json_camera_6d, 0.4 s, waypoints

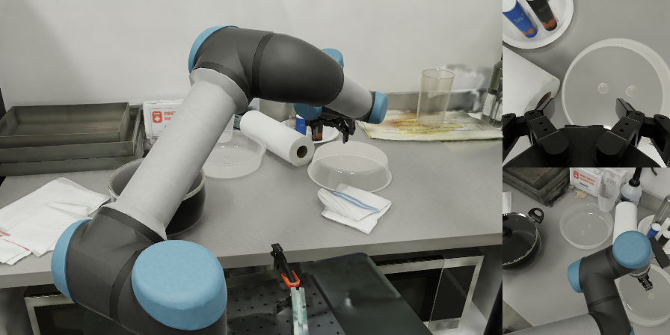R 239 -92 1459, 14 65 75, 91 22 -36, 85. Camera 734, 0 -88 -47
{"arm": {"position": [0.239, -0.092, 1.459], "rotation": [0.399, -0.729, 0.556, 0.907, 0.224, -0.357], "gripper": 0.085}}

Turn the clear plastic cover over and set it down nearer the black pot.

{"arm": {"position": [0.309, -0.075, 1.464], "rotation": [0.390, -0.760, 0.520, 0.904, 0.207, -0.375], "gripper": 0.085}}
